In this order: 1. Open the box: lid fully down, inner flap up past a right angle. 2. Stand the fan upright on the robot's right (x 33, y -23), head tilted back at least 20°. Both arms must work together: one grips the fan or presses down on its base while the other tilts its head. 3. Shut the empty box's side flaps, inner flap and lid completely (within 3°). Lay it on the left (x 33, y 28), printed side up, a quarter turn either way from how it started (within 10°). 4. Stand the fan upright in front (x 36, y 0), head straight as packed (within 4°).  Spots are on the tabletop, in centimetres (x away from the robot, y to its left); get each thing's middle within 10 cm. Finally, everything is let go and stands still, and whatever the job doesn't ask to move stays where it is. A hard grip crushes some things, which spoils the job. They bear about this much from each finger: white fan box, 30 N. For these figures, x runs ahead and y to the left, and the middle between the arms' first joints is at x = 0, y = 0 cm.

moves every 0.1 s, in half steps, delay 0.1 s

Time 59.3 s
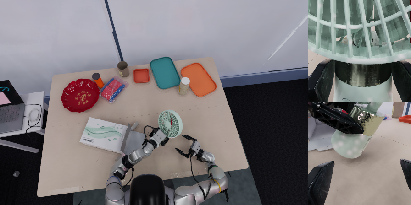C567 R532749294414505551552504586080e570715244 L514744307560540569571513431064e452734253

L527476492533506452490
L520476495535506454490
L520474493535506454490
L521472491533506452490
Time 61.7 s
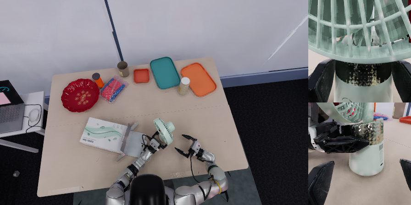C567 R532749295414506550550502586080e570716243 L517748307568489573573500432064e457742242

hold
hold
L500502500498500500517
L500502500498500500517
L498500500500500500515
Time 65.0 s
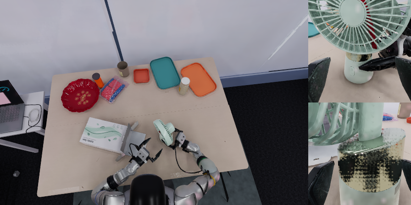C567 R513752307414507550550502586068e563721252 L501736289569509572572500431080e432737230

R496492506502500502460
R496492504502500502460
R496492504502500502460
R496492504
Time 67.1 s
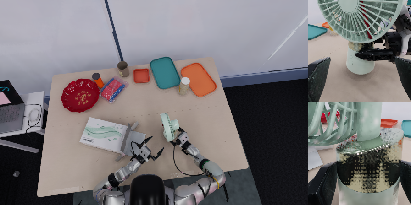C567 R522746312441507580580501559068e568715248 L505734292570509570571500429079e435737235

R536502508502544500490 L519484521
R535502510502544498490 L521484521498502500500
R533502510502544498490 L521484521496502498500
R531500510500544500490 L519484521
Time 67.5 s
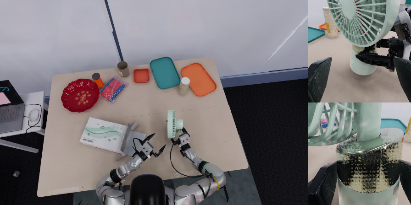C567 R529746315466507594594499535068e568716248 L508731295572510569570499428077e438737241

R532502508500544500490 L519484521498502500500
R534502508500544498490 L521482521498504500495
R534502508502544498490 L521482523498504500495
R534502508502544496490e488526501 L521482523498504498495
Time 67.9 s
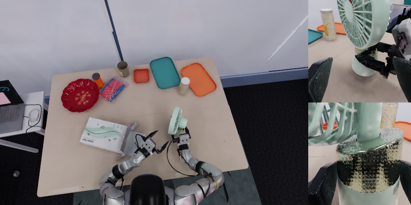C567 R534747317490507599599500510068e566719248 L511729298573511568568498427072e441736245

R533500510502544496490 L521482523
R537498512502544496490 L521482523
R537496512502544496490 L521480523498502500500
R533504510502538494490 L519480521498504500500
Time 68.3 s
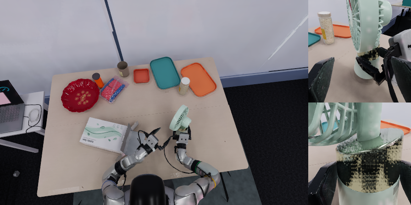C567 R540747319517507598599500483068e563723250 L514726302574511567567497426070e444735249

R527510510502530494490 L517482519
R522512507502522494490 L513486517
R516510505502512494490 L513486513500502498495
R508510502502504494490 L511486513500502498495
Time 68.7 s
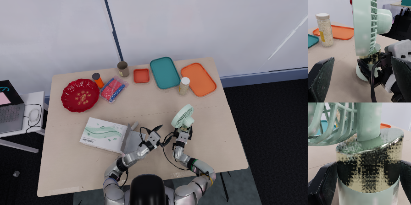C567 R544750320532507594595499468068e560726251 L516724304574512566567496426068e446734252

R502512502 L511484511
R500516500 L509486511
R500516500 L511486511
R500512500 L508488508
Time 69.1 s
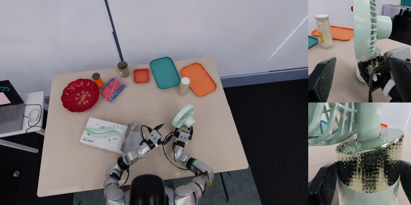C567 R545752320533506594594499467068e559727252 L518723306575512566566496425066e447733254

R498506500 L506488506
R498506498 L504490504
R498506496 L504490504
R498506496 L504490502
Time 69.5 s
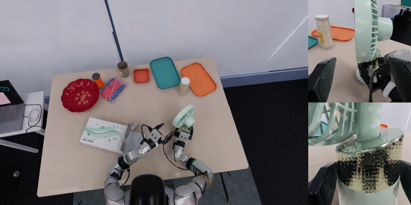C567 R545752321533505594594499467068e558728251 L518723306575512566566496425066e448733254

R498506496 L504490502
R498506496 L504492502
R498506498 L502494502
R500506498
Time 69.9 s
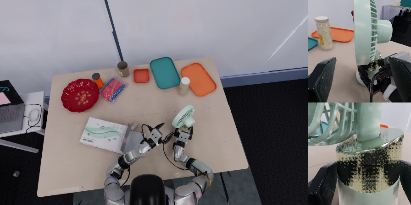C567 R545752321532504594595498468068e558728251 L518722306575511565566496425066e449732255

R500506498
R500506498
R500506498
R500506498
R500506498
R500506498
R500504498
R500504498
R500504498
R500504498
R500504498
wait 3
L523498511498498496500
L541494520498496494500
L539498522500494496500
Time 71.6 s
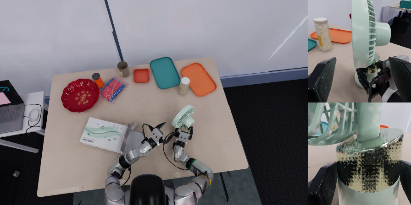C567 R545752321532504595595498468068e558728251 L523720307576509564565493424066e451732256

L525506525502494500494
L523508525500496502494
L523504523
L515504515
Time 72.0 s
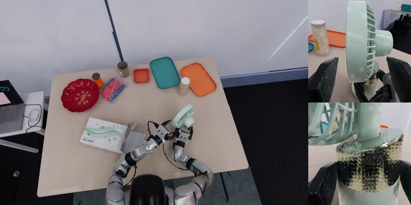C567 R545752321532504595595498468068e558728251 L527721311574509567567492426060e457731258

L511506515
L511504513
L513502513
L511502513
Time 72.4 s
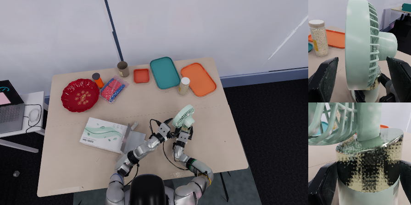C567 R545752321532504595595498468068e558728251 L529721314574510567568492427060e459730259

L513502511
L513504511
L510502509
L504502504504500500460
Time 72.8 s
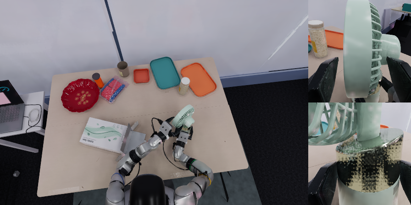C567 R545752321532504595595498468068e558728251 L531722316573510567568492427053e461729260

L502500502504500500460
L502498500504500500460
L500500500502498500461
L500500500502498500461
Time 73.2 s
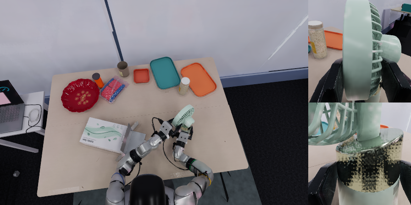C567 R545752321532504595595498468068e558728251 L531722316574509567567492426040e461729260

L500500500502500500461
hold
hold
hold
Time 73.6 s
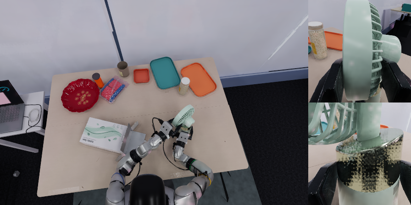C567 R545752321532504595595498468068e558728251 L532722316574509567567493426040e461729260

hold
L500496500510500509490
L500492498519498519490
L502488496527498526490
L502488496528498528490
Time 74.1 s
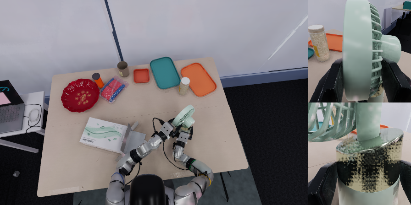C567 R545752321532504595595499468068e558728251 L532721315573509568568504427040e461728261

L502488496528500528490
L502488496528500528490
L504488494529500526490
L504486496529500526490
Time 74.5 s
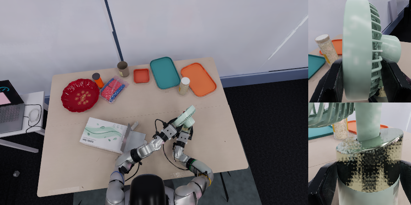C567 R545752320533504594595499467068e558728251 L533719314571508570565529430040e461724263

L504486496528500528490
L504486496528500528490
L500490496519500517490
L498492500510500509490
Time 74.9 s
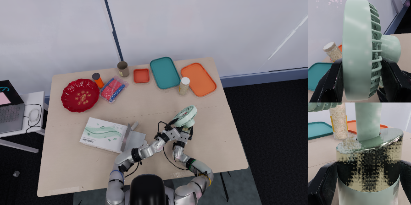C567 R545752320533504594594499467068e558728251 L533718314570508571561546435040e460722265

L498494502
L498494502
L498494502
L498494502
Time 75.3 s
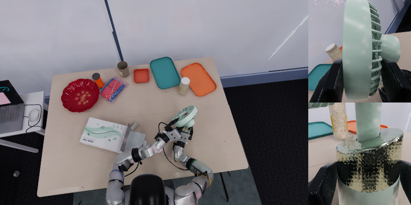C567 R545752320533504594594499467068e558728251 L533718313570508571560547435040e460722265

L498494502
L498494502
L498494502
L498496502
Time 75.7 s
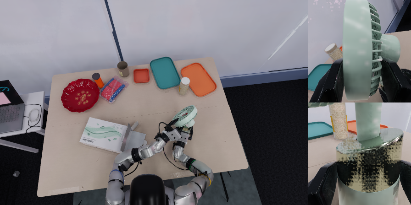C567 R545752320533504594594499467068e558728251 L533718313570509570559547435040e460722265

L500496502
L500496502500500498526
L500496502502500498526
L500496502502498498522
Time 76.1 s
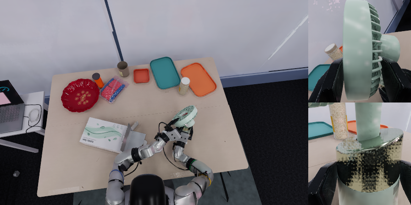C567 R545752320533504594595499467068e558728251 L534716313571507570559547435062e460721265

L498502502
L498506502
L498506500
L500504500
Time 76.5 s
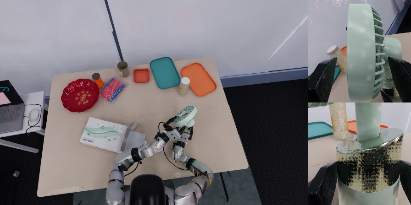C567 R545752320533504594595499467068e558728251 L533716314570507571560548436064e459722265

R500500502500500500515 L479504479
R500500502500500500515 L456502457
R500500502500500500512 L443498439498502500500
R502484506506502504500 L463494452
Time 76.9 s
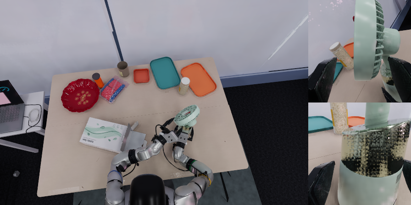C567 R545754320532507595595495468080e559728250 L526717308570508571560549436064e454724263

R491482479506502504500 L465500452490508497493
R481482451 L455512451484508497493
R470482428 L443518441480512499495
R473488444 L465510454486510497500
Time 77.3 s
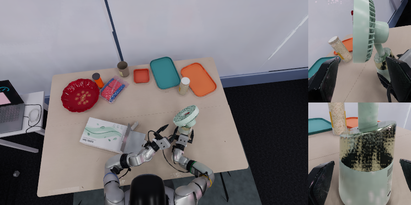C567 R543752312534506594594498466080e560729248 L517718300572512568558543431058e445726259

R473488450502492496500e512510465 L465512452484512497489
R473488450500488492500e514510459 L459522450478514497489
R471480444503486490500 L445528441472516498494
R476474467504488492500 L465516454480514497500
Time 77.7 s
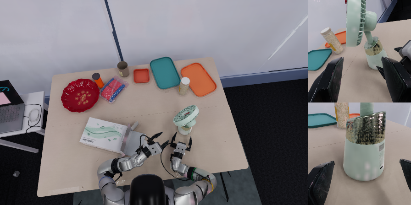C567 R539751303529506596596494471080e563729243 L509722292577520561553534423047e436727252

R479484479503484490500 L467512452480514495489
R481492485497480486500e514496473 L459518450478514495489
R483494487495476484500e518492469 L445526443474516496494
R484490493499482488500 L467512454482514495500
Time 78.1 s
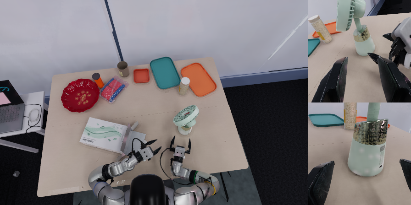C567 R537751300521508597597486480080e565728240 L502726285580526554549525416037e427726244

R484484499503480488496 L465506456484512495489
R482490493499478488500 L457512451482512495489
R485492489497476484500 L439520446480510499493
R483496489497482490500 L462504462488510495500e464450438
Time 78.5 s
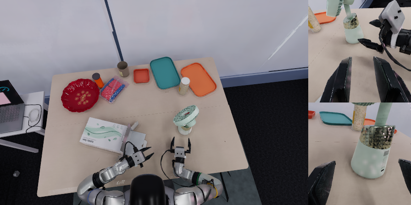C567 R536749300510507599597477492077e568725238 L492730276583532546543514411026e418718230

R483498489497480488500e511488487 L460500466492508496489e471440440
R483496489495478488500e513484487 L452506461488508495490
R484492491497476484500 L434514456486504497494
R484490495499482488500 L455498473496504496500
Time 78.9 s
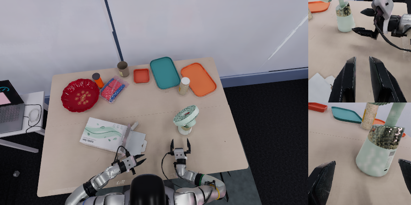C567 R534749298499510599595470504077e570722236 L483733268585535540541505409016e414709218

R484494491499482488495 L453496477500506498492
R483494489497480488495 L446504471496506500492
R483494489495476484500 L430514462490504501500
R484494491497480490500 L449504477e508474460
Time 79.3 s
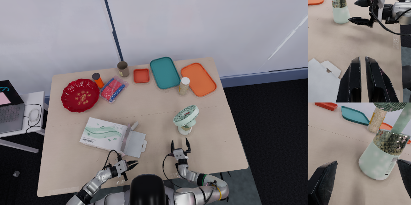C567 R532748298490512599592463514073e572718236 L475734263586536537539501408006e414703210

R485496489497480488500 L444504493498504502494e505482482
R483496489497478488500 L434510502496506504494
R481494487495474484500 L415516507492502504500
R484496491497482488500 L442512505492498500500
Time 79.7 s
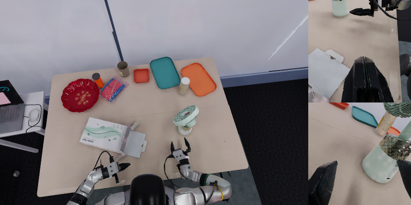C567 R531748296480516597586456525073e573714236 L464735263586539533535503406000e415701206

R482496491497482488495 L445510517492498500500
R481498491497480488495 L442508531494500500500
R481496491497476484500 L427512542492500502500
R484498493499482488500 L444514527490498499500
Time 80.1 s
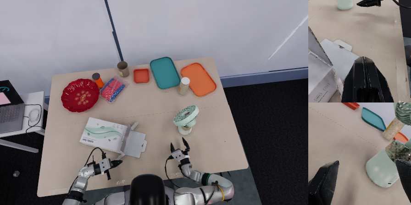C567 R529747296471520594579450535068e574710237 L455736268586540532533504406000e414703210

R482498495499482488500 L442516527490496499500
R476500497499480486500 L438516530490498499500
R474498498501476482500 L426516540492498502500
R480500497501482486500 L441518523490496501500
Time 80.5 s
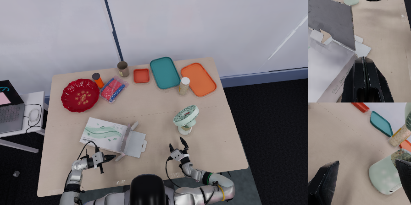C567 R525747296462523590571445544068e574708237 L445737275586542530531503405000e413705216

R474500500503478482500 L464518504490496499500
R464502506503472476500 L484512493492498502500
R451502513508466472500 L492504498
R449504517510464471500 L494500498
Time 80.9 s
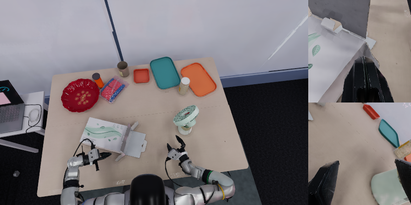C567 R519747297452526584556436552068e573708240 L442739276586543529532500405000e413707220

R449506521512466469500 L494500498
R451506523512466469500 L494500498
R449506523512466469500 L496498500
R450506525512466469500 L496498502
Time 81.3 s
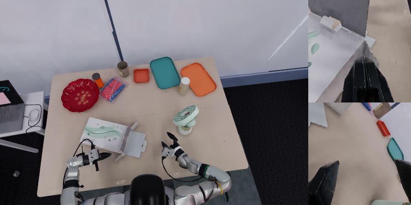C567 R510747301439529574533425557068e571710246 L441739276585544529533499405000e413707220

R450506525514466469500
R452506525514468469500
R452506527514468469500 Le498488502
R452506527514468471500 Le498488504
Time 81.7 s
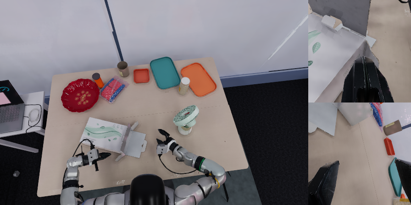C567 R500748305430536562507417556068e566712253 L441739276585543529533499406000e413707220

R452504529514466471495
R452502527514466471495
R452502527514466471500
R452502529514466471500e454502539
